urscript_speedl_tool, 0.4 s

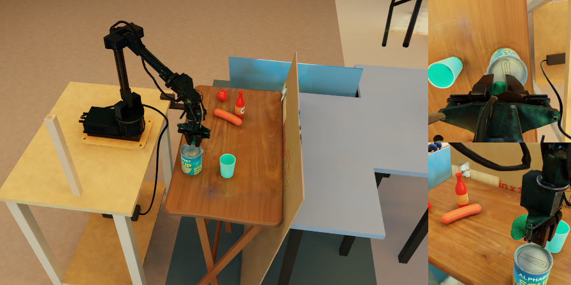R -58 849 859, 0 100 0, -96 0 27, 14. Camera 974, 0 71 71, 100 0 0

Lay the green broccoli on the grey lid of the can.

speedl(in_tool([0.035, 0.013, 0.017, 0.01, 0.01, -0.09]), a=5)
rq_move(206)
